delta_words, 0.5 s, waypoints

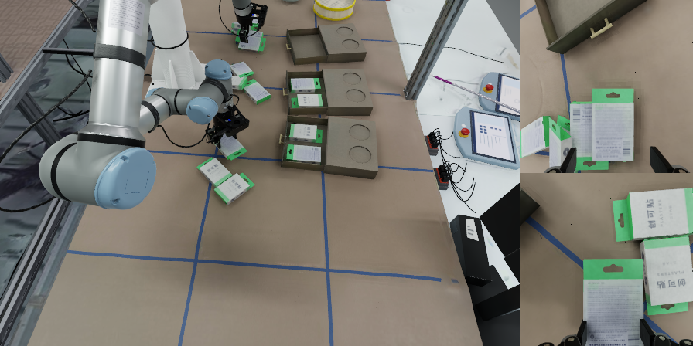R -118 925 787, 0 100 0, -81 0 -59, 66. L -50 893 1419, 10 91 40, -23 41 -88, 87. Camera 985, 0 82 57, 100 0 0

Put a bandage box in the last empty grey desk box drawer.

R right 191 up 33 near 20 ccw 38 close 1 L down 1 near 1 open 1
